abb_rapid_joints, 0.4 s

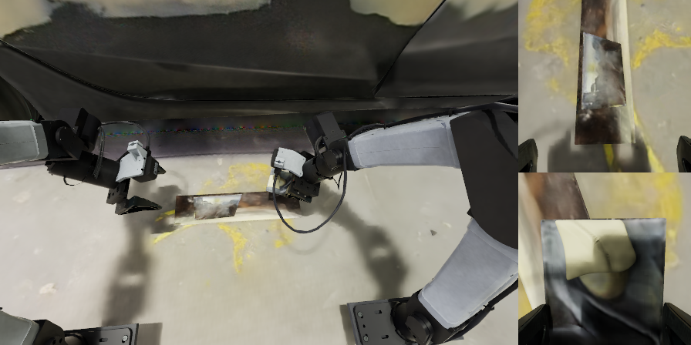R joints 19 114 55 -15 -18 -49, 334 -138 82, 16 38 -91, 95 -32 3, 72. L joints -1 108 59 -41 43 88, 308 191 150, -1 -69 -73, -100 -1 2, 89. Camera 57 2 670, 47 -8 -88, -8 -100 5
T_ROB_R: MoveAbsJ [19.4,113.6,55.2,-15.0,-17.5,-49.3], vmax, fine, tool0;
T_ROB_R: g_MoveTo 71.8;
T_ROB_L: MoveAbsJ [-0.9,108.2,59.3,-40.8,43.4,88.3], vmax, fine, tool0;
T_ROB_L: g_MoveTo 89.2;

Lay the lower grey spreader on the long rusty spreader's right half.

T_ROB_R: MoveAbsJ [25.6,121.3,62.0,-20.6,-20.4,-59.0], vmax, fine, tool0;
T_ROB_R: g_MoveTo 66.3;
T_ROB_L: g_MoveTo 89.6;
